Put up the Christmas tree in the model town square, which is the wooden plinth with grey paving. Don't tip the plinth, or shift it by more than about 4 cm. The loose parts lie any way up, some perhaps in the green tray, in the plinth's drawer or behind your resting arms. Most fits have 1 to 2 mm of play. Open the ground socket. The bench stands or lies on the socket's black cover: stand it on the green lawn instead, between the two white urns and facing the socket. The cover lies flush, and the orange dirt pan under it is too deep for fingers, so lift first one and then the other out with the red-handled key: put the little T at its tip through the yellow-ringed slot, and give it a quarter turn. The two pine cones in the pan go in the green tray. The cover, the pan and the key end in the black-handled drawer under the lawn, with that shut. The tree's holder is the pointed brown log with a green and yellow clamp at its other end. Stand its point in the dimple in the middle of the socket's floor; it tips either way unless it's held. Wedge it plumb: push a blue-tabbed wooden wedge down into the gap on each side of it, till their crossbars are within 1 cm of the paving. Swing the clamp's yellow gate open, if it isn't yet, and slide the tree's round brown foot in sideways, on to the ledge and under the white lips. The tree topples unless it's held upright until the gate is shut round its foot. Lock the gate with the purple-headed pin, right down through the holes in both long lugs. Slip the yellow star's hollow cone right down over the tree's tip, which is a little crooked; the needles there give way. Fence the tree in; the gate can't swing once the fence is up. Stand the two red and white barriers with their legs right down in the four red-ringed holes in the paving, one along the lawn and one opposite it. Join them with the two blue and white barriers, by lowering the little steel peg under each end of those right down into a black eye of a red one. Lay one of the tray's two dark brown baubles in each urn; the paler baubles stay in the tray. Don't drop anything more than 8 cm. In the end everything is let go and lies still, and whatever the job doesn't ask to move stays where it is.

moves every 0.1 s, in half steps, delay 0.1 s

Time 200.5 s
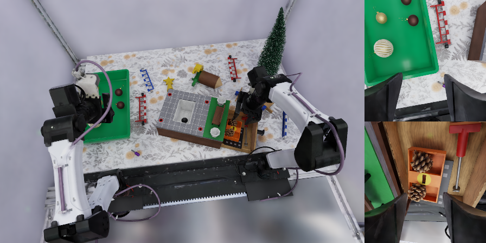C563 R557694351481597513594522474056 L424658343506566575600499493063

R477554542506508497500
R477564538502510496500
R484562516498506498500
R492556503498506498500
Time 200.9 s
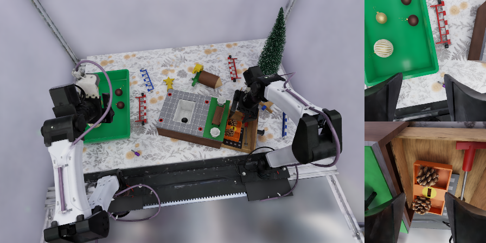C563 R555700357482597514594522473060 L424658343506566575600499493063

R497540494498504498500
R499528488496504498500
R497518490
R499518490
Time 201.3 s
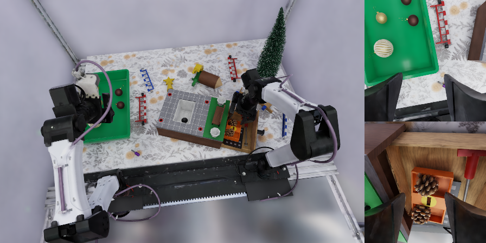C563 R555703356482597514594521472060 L424658343506566575600499493063

R497518490
R497518490
R499518490
R499518490
R499516490
R498510496
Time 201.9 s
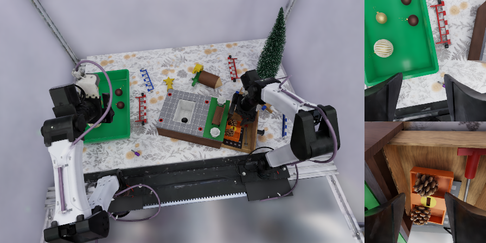C563 R555705355482598512594520471060 L424658343506566575600499493063

R500506500
hold
hold
hold
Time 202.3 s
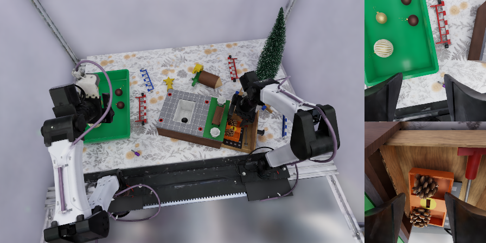C563 R554705355483598513593520471060 L424658343506566575600499493063

hold
R500500498498500500483
R500500498500500500483
R500500498500500500487
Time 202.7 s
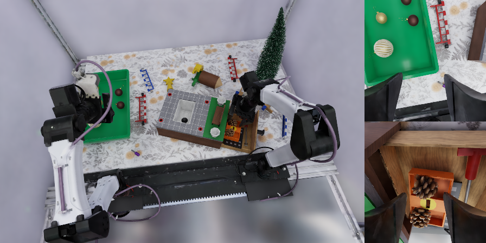C563 R554705355483598513593520471044 L424658343506566575600499493063

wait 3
R501502508504500500500
R502506518508500503500
R498512516508500503500
R497516512506500503500
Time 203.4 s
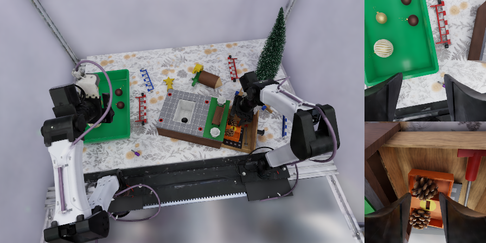C563 R554706356483598514593521471044 L424658343506566575600499493063

R495516505
R498518502
R500512498498500500500
R503508494496500500500
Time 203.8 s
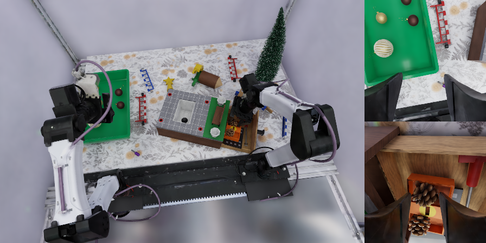C563 R554709355483597515593521471044 L424658343506566575600499493063

R500504496
hold
hold
hold
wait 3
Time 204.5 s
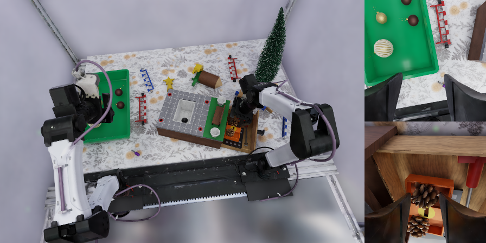C563 R554709355483598514593521471044 L424658343506566575600499493063

R500500498498500500460
R500500498498500500460
R500498498498500500460
R500498498498500500460
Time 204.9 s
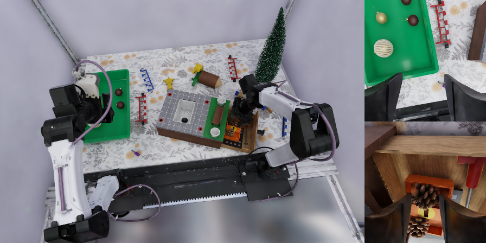C563 R554709355483598513593520471041 L424658343506566575600499493063

R500498498498500500460
R502484496
R503468494
R500454500
R497442512506500501490
R496448516510500501490
R496462514510500503490
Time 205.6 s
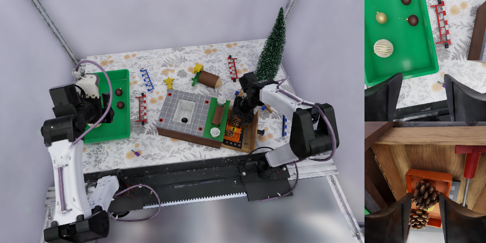C563 R555705354484598510594519470041 L424658343506566575600499493063

R497474508508500503490
R497478510508500503490
R496478514510500503490
R496478516512500503490
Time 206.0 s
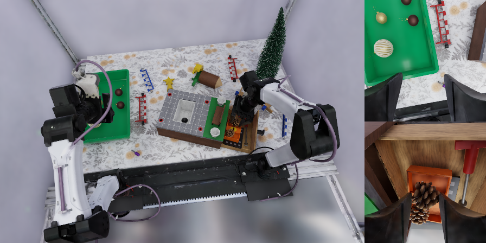C563 R555704354484598509594518470041 L424658343506566575600499493063

R496480516512500503490
R497484512508500501490
R499492508
R500500504
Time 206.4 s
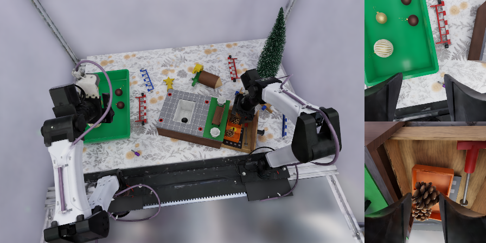C563 R554701355483597514593521471041 L424658343506566575600499493063

R500504500
R500506498
R500506498
R500506498
R500504498
R500504498
R500504498
R500504498
R500504498
R500504498
hold
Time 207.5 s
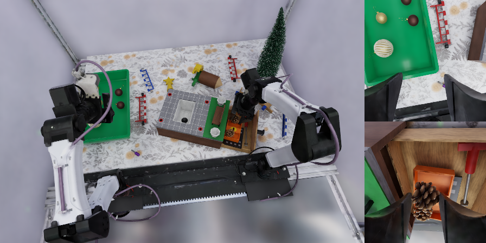C563 R554701356483598514593521471041 L424658343506566575600499493063

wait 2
R500486496 L506506470496502500500
R501470492 L513512441492504499500
R503440494500496500490 L519512406490504497500
R504412500504492500490 L522514382490506497500
R505372513516476502490 L519516391492504497500
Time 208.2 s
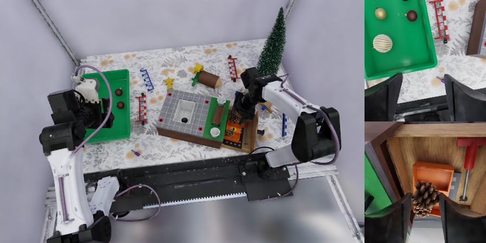C563 R554697356483598513594520471041 L426656334506565576600500493063

R506348515524460501490 L519518410492504497500
R486344531534442500490 L516516450492506497500
R464354546541430497490 L509516479492506497500
R425400570541428497490 L507512493494506497500
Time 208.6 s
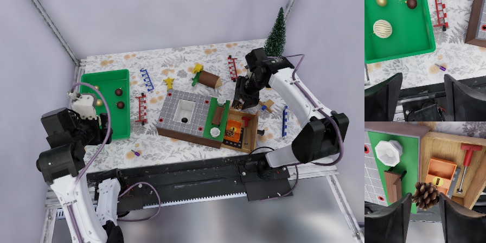C563 R552673363479594527597524493041 L427656324505564576600500493063

R394446594541432495490 L504508496
R375484606539438495490 L506508497
R361492619546444499490 L506508497
R350484613550448504490 L506508497
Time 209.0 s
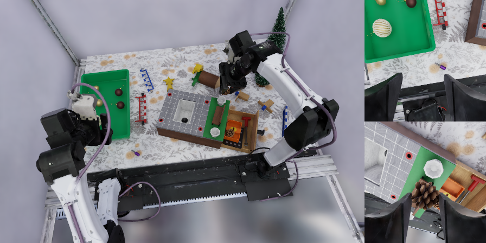C563 R534670375471591530594520528041 L427656324505564576600501493063

R342476608553450508490 L506508497
R336476591551454510490 L504508498
R331480581549454512490 L502508498
R329486564547456512490 L502506500
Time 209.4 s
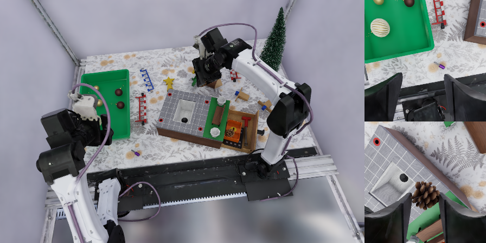C563 R510672386461584538584515552041 L427657323507565576600500492063

R326486556547458514490 L500506500
R324488542545460515490
R323486531544460517490
R323486519544462519490
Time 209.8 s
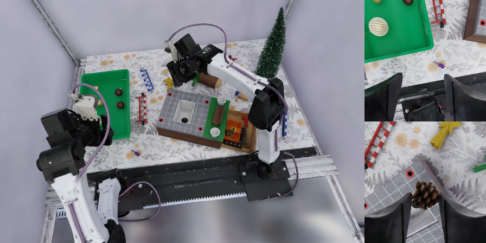C563 R484676389451577540571509570041 L427658323507566575600499491063

R324486509544462519490
R325488495544464521490
R324486487544464521490
R328490474542464523490
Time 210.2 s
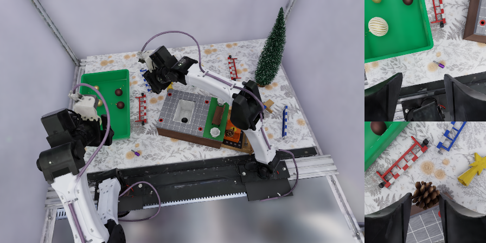C563 R459682385440570539556502583041 L427658323507566575600499491063

R331488466541466525490
R338490455539466527490
R343490445539468527490
R348490436537468529490
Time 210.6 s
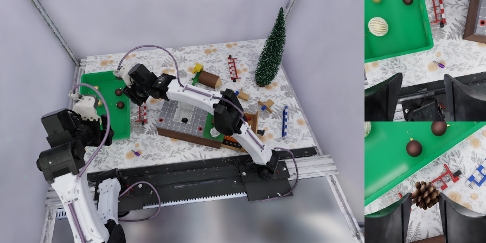C563 R436689375430562535540493591041 L427658323507566575600499491063

R353490428537470531490
R373486431533474530490
R390482439529478530490
R416482460525484527490
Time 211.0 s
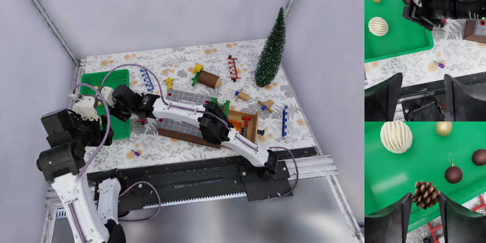C563 R418697360421554529526486596041 L427658323507566575600499491063

R432482480521488527490
R456500501517494524490
R468516512514496520490
R480526516510498515490
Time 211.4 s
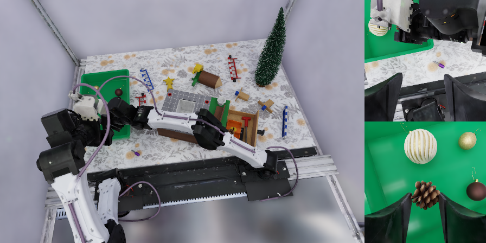C563 R411701355417548528522483596041 L427658323507566575600499491063

R486532514509498511490
R490522513507498509490
R493510511505498507490
R493494511507498507490
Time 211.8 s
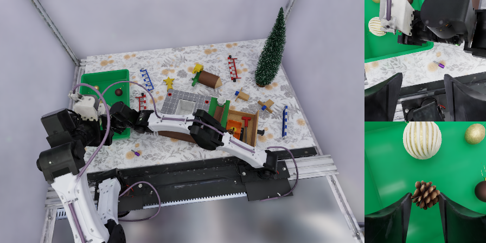C563 R412708355417549528522483596041 L427658323507566575600499491063

R490484513507498509490
R490484513507498509490
R491484511507498509490
R490484513507498509490
R490484513507498509490
R493486511505498507490
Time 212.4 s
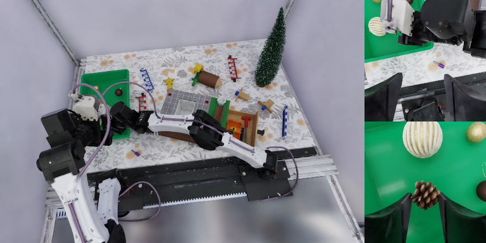C563 R411708355417548528522482596041 L427658323507566575600499491063

R495490509504500504490
R498496504
hold
hold
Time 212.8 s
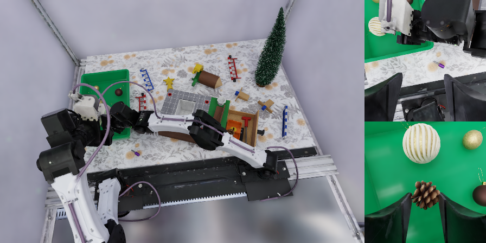C563 R410706356415545528522481596041 L427658323507566575600499491063

hold
hold
R500502500500500500521
R498500500500500500521
R500490498500500498520
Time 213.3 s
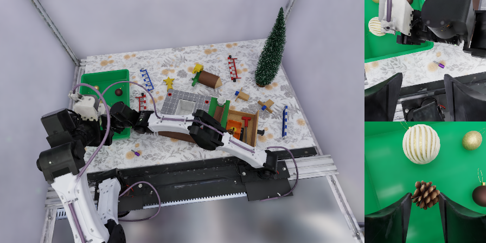C563 R410706356415545528522481596058 L427658323507566575600499491063

R504478498
R504448498
R504420500
R546398499488512501500
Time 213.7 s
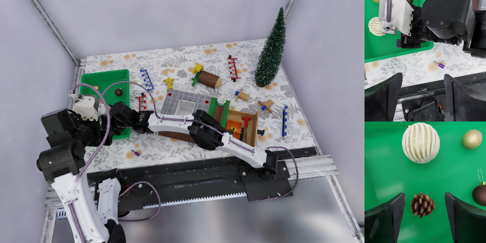C563 R411706356416547528522481596061 L427658323507566575600499491063

R587382500479526504500
R637394486468536500500
R649370485467544508500
R655368484466548512500
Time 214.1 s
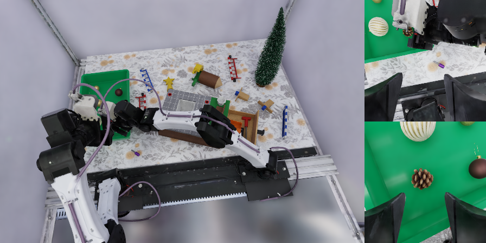C563 R427700352423556531530489595061 L427658323507566575600499491063

R661388485465550508500
R665412485461550503495
R669430484460550499495
R676440480460550497500
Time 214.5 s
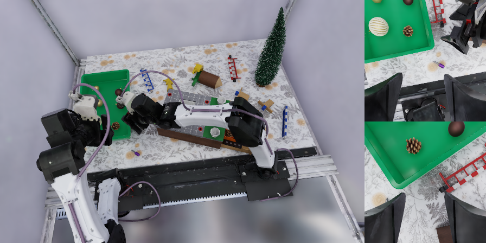C563 R449687348429560537549504587056 L427658323507566575600499491063

R680444477460552495500
R680444473460550495500
R681444471458550495500
R685452468459550493500
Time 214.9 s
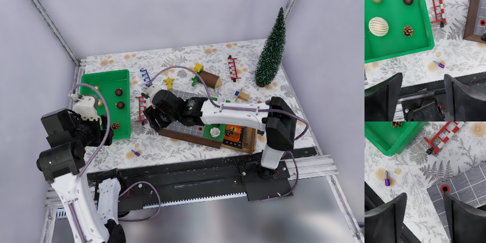C563 R473679345437567540565517574056 L427658323507566575600499491063

R689460466457550491500
R692468460455548487500
R692472458453546486500
R693476452454544484500
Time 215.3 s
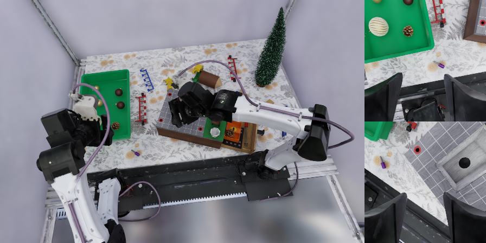C563 R497670342446574541579528554056 L427658323507566575600499491063

R693480448452544484500
R690482444450542484500
R688486442449542486500
R680510441445544485500
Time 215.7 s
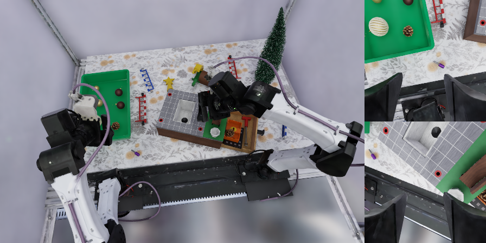C563 R523664340457582538590533530056 L427658323507566575600499491063

R671530438443544489500
R631576463450542496500
R592618487456538499500
R559640493460528499500
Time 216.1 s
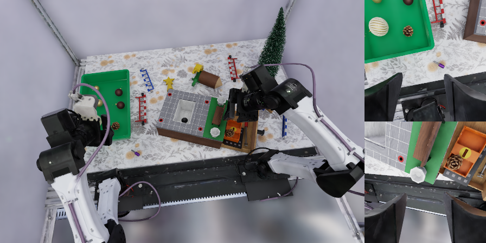C563 R546672338469590531594533496056 L427658323507566575600499491063

R538632502468522500500
R526600505477518503500
R518578502482514502500
R511542495488508503500
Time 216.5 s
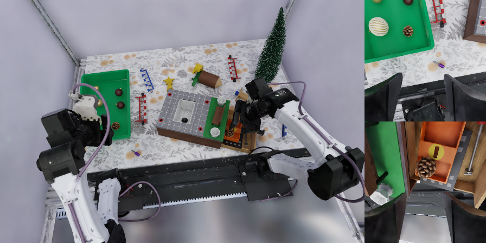C563 R552692339475595519593529479056 L427658323507566575600499491063

R507520489490504501500
R506506485494502501500
R504502482494500501500
R504502482492500499500
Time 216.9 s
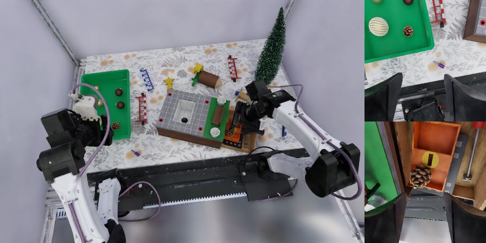C563 R553694340475595519593529477056 L427658323507566575600499491063

R504502480492500499500
R506502481492500501500
R506502481492500501500
R504502482492500499500
R504502482494500499500
R504500484
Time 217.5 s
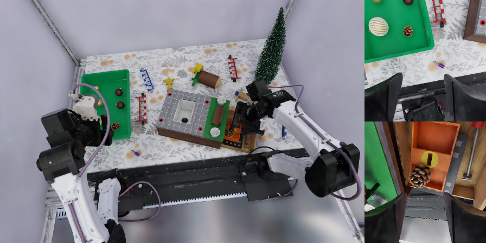C563 R553694339475595517593529476056 L427658323507566575600499491063

R503500488
R501498492
hold
hold
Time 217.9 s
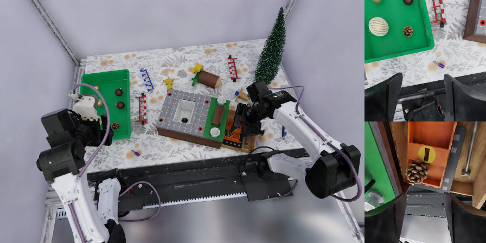C563 R553694337475595516593529476056 L427658323507566575600499491063

hold
hold
R500500502500500500520
R500500502500500500520
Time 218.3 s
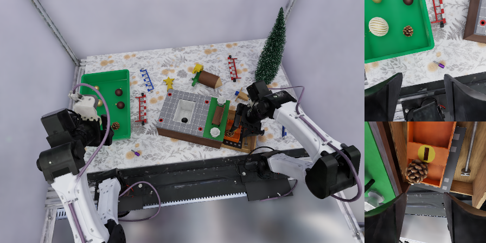C563 R553694337475595516593529476061 L427658323507566575600499491063

R500500502500500500515
hold
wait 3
R486518514504506502500
R473534527507512505500
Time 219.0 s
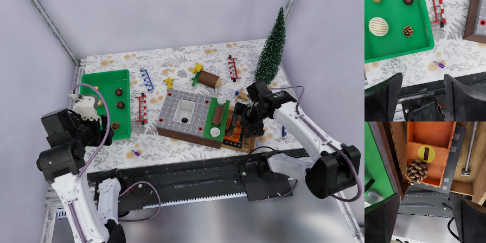C563 R553694337475595516593529476076 L427658323507566575600499491063

R469550525507514505500
R467552522505514505500
R478542519506510503500
R484534518506508503500
